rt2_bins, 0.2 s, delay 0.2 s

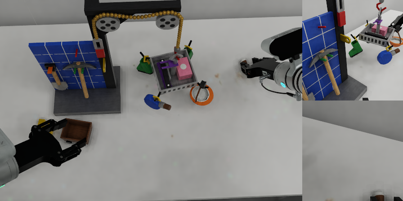R 520 -229 25, 61 22 -76, 33 -94 -1, 28. L 317 205 141, 53 -61 -59, -76 -65 0, 53. Camera 102 53 794, 39 -2 -92, -6 -100 0

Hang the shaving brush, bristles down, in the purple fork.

0 128 129 128 128 128 128 141 128 128 128 128 128 128 38
